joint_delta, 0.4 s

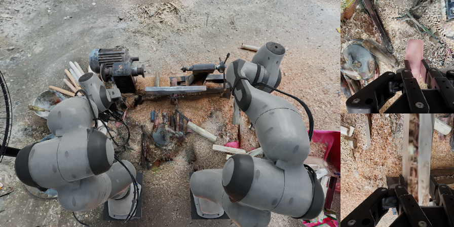R joints 1 -17 -19 -137 -2 120 -9, 431 -367 370, 2 8 -100, 11 99 8, 38. L joints 32 -7 -22 -151 -15 129 45, 357 260 214, -21 -19 -96, 37 89 -26, 20. Camera -35 -33 1245, 38 0 -92, -1 -100 -1

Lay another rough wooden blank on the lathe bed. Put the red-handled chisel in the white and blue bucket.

R532531531565534451536462 L533503525543553451490480
